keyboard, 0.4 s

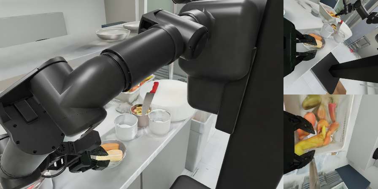R -1 600 1335, -35 80 48, 54 -25 80, 73. L -144 568 523, 48 66 58, 37 44 -82, 20. Camera 685, -1 48 87, 100 1 0

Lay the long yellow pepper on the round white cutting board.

R> a1 f7 w3 L> a7 r14 s10 k1 q2 j2
